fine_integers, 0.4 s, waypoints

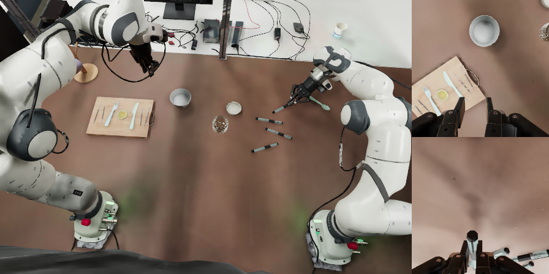R 634 -394 45, -37 53 -76, -82 -57 0, 13. L 513 315 370, -2 0 -100, -53 -85 1, 32. Camera -146 23 1168, 43 3 -90, 8 -100 1
63397,-39440,4486,-23769,12425,8786,1288,51316,31507,36966,30109,-8690,-357,3193

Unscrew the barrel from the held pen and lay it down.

52699,-28094,8771,-21930,14723,8036,19,45165,19099,29384,27973,-14256,-172,3192
